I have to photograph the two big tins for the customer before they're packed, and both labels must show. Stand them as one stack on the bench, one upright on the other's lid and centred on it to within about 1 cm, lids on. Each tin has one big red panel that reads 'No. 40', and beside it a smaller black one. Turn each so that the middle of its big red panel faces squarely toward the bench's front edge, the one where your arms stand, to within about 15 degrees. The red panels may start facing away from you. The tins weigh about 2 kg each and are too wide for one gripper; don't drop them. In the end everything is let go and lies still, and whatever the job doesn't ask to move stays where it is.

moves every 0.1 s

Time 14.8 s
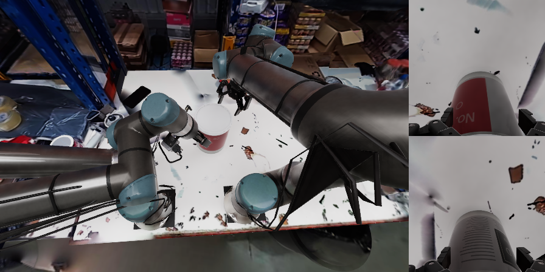C560 R528651370474592470574499433088 L499651339528591531426500567087

R514470504503502499500 L499468493500502500500
R522473499502504499500 L505468492500505500500
R532479493502507499500 L512471492500507500500
R538483489501509500500 L518473492500509500500
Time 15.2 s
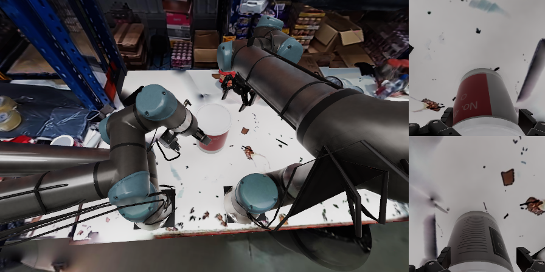C560 R532644371474593473572499430088 L499643337529591531428500569087

R544487485501511500500 L524478493500512500500
R548491483501512500500 L528482493500513501500
R554493479500514500500 L534485494500515501500
R559494476500515500500 L539486494500516500500
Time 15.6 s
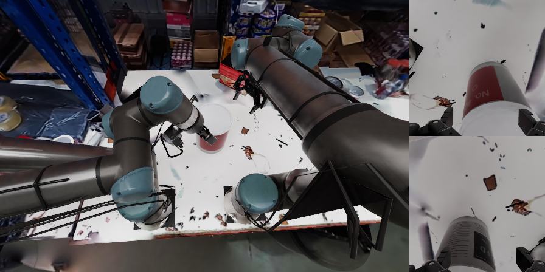C560 R544641367472593476564500424088 L505638335532591528435500576087

R567493472500517501500 L546489494500518500500
R573493469500519501500 L552490495500520500500
R581492465500522501500 L560492495500522500500
R587492462500523501500 L566494496500524500500
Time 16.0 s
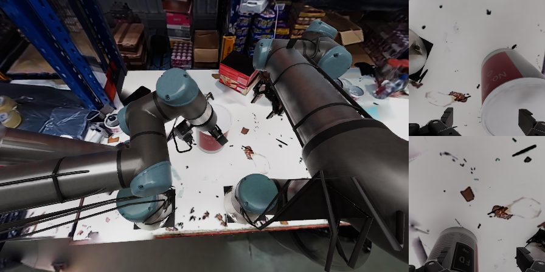C560 R561640360468592480552500414088 L517636334536591522447500585087

R592492458500525501500 L573496497500526500500
R596491456500526501500 L578498497500527500500
R598490454500527501500 L582500498500528500500
R599491452500528501500 L585501498501529500500
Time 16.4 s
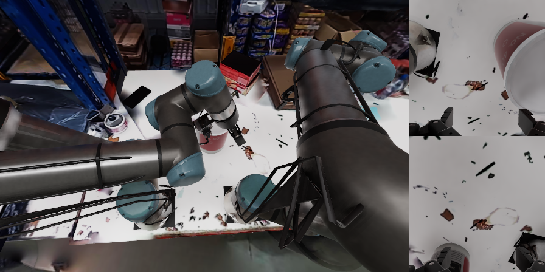C560 R584638350463592487532500405088 L535635333540591514467500594087

R600492451500529501500 L589503499501529500500
R600493450500529500500 L591504499501530500500
R600494449500529500500 L595505499500530500500
R600494448501530500500 L597506499500531500500
